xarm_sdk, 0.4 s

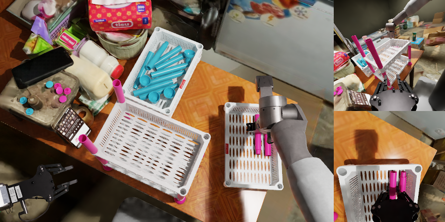R 562 -128 19, 16 -5 -99, 37 -92 11, 19. L 174 281 228, 71 -65 -25, -70 -69 -18, 28. Camera 172 17 1018, 30 14 -94, 43 -90 0
right.set_servo_cartesian([561.9, -127.5, 18.7, 173.8, -7.1, 22.3])
right.set_gripper_position(230)
left.set_servo_cartesian([173.7, 281.2, 228.0, -143.9, -71.8, -80.0])
left.set_gripper_position(335)

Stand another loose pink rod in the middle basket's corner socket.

right.set_servo_cartesian([565.9, -126.3, 77.0, 173.9, -7.9, 22.4])
right.set_gripper_position(0)
left.set_servo_cartesian([173.8, 281.0, 228.1, -143.7, -71.8, -80.1])
left.set_gripper_position(331)
